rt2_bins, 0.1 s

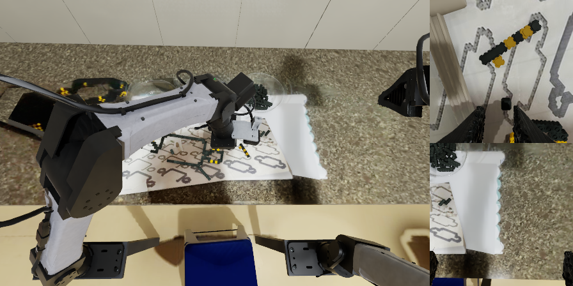R 272 -353 315, 48 -1 -88, 2 -100 2, 94. L 311 -64 31, -3 -24 -97, -100 10 1, 25. Camera 72 -5 575, 40 -3 -91, -1 -100 3

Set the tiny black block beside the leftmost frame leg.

0 128 128 128 128 128 128 0 128 127 127 128 128 129 191
